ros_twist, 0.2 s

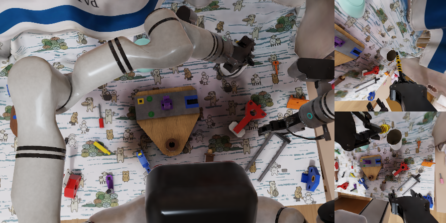R 197 -252 194, -10 24 -96, 0 -97 -25, 64. L 374 -187 261, 14 -63 -76, 63 -54 56, 12. Camera 109 28 964, 20 -1 -98, -7 -100 0

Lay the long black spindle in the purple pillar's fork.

right_twist: {linear: {x: 0.000, y: 0.000, z: 0.000}, angular: {x: 0.00, y: 0.00, z: 0.00}}
right_gripper: {position: 0.064}
left_twist: {linear: {x: -0.021, y: 0.101, z: -0.032}, angular: {x: 0.18, y: -0.58, z: -0.95}}
left_gripper: {position: 0.000}
